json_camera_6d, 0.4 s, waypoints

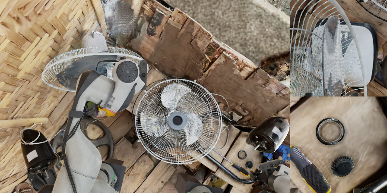R 629 420 1279, -1 4 100, 97 -25 2, 62. L -109 -100 1044, -15 -6 99, -2 100 5, 45. Camera 1469, 0 -14 -99
{"right": {"position": [0.629, 0.420, 1.279], "rotation": [-0.252, -0.967, 0.039, 0.968, -0.252, 0.019], "gripper": 0.062}, "left": {"position": [-0.109, -0.100, 1.044], "rotation": [0.988, 0.007, 0.155, -0.016, 0.998, 0.054], "gripper": 0.045}}

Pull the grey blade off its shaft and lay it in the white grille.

{"right": {"position": [0.617, 0.417, 1.248], "rotation": [-0.266, -0.964, 0.013, 0.963, -0.265, 0.043], "gripper": 0.062}, "left": {"position": [-0.109, -0.106, 1.048], "rotation": [0.987, 0.006, 0.161, -0.015, 0.999, 0.052], "gripper": 0.044}}
